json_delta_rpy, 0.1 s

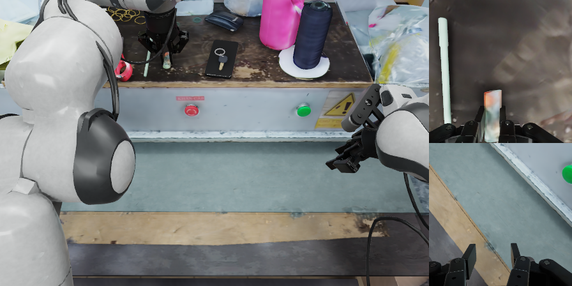R 429 -276 293, 28 35 -89, 79 -62 0, 44. L 734 140 332, 7 0 -100, 1 -100 0, 20. Camera -2 7 933, 59 0 -80, 0 -100 0

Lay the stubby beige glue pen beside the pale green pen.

{"left": {"position": {"x": -0.1, "y": 0.9, "z": 2.7}, "rotation": {"roll": 0.2, "pitch": -0.2, "yaw": 0.1}, "grip": 0.44}}
